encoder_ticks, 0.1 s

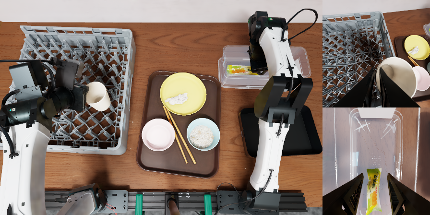R joints -3 151 140 -80 25 87, 499 -358 53, -3 -40 -91, -100 3 2, 52. L joints 14 72 61 -45 22 21, 327 272 215, 60 -21 -77, -24 -97 8, 10. Camera 63 34 791, 34 1 -94, 0 -100 -1
2014,3762,3643,1142,2327,3038,52,2209,2868,2746,1534,2294,2282,10

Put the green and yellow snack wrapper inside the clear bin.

2014,3752,3632,1146,2328,3033,52,2209,2868,2746,1534,2294,2282,0
